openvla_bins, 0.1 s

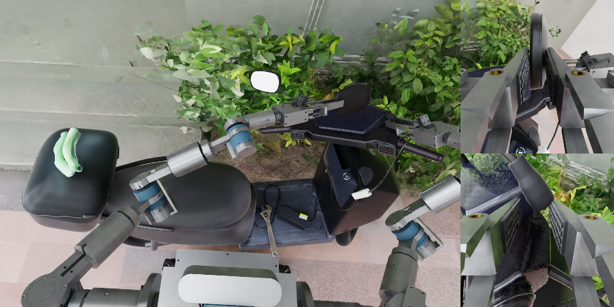R 585 -112 1065, -23 -30 92, 92 -37 11, 29. L 341 -163 951, 93 -24 30, 37 44 -81, 16. Camera 1984, 2 -46 -89

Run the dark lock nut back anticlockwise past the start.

128 128 128 128 128 128 86 128 128 128 128 128 128 33
